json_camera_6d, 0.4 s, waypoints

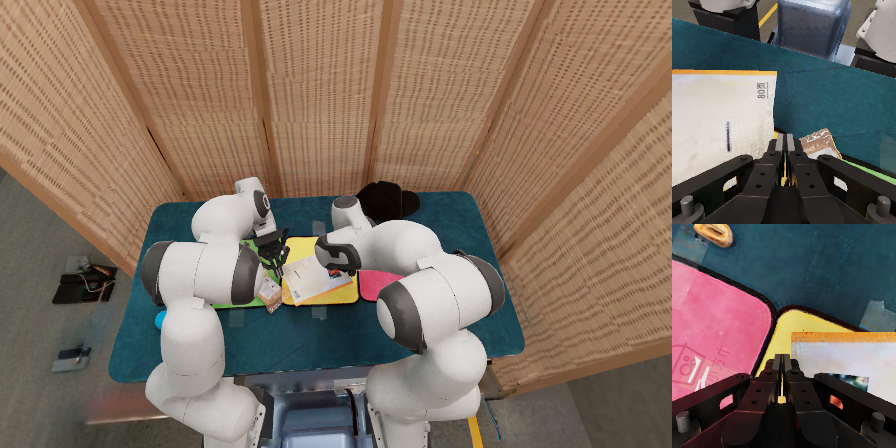R 55 164 1194, 9 69 72, -91 34 -22, 1. L -194 165 1171, 28 93 25, -90 34 -27, 1. Camera 1208, 2 -54 -84
{"right": {"position": [0.055, 0.164, 1.194], "rotation": [0.397, 0.635, -0.662, -0.914, 0.342, -0.220], "gripper": 0.001}, "left": {"position": [-0.194, 0.165, 1.171], "rotation": [0.334, 0.151, -0.930, -0.901, 0.340, -0.268], "gripper": 0.001}}

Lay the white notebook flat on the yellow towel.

{"right": {"position": [0.072, 0.135, 1.235], "rotation": [0.350, 0.635, -0.689, -0.934, 0.290, -0.207], "gripper": 0.000}, "left": {"position": [-0.147, 0.124, 1.232], "rotation": [0.246, 0.125, -0.961, -0.936, 0.287, -0.202], "gripper": 0.000}}
